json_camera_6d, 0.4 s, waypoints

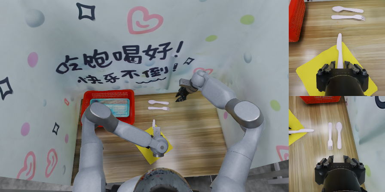R 219 20 1285, -31 37 88, 10 -90 42, 34. L 70 269 1261, -1 4 100, 100 -2 1, 32. Camera 1257, 0 -46 -89
{"right": {"position": [0.219, 0.020, 1.285], "rotation": [-0.947, -0.211, -0.241, 0.095, -0.905, 0.415], "gripper": 0.034}, "left": {"position": [0.070, 0.269, 1.261], "rotation": [-0.022, -0.999, 0.039, 1.000, -0.021, 0.008], "gripper": 0.032}}

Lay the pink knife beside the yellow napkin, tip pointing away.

{"right": {"position": [0.219, 0.021, 1.285], "rotation": [-0.947, -0.211, -0.241, 0.095, -0.904, 0.416], "gripper": 0.034}, "left": {"position": [0.070, 0.270, 1.264], "rotation": [-0.020, -0.999, 0.038, 1.000, -0.020, 0.008], "gripper": 0.032}}
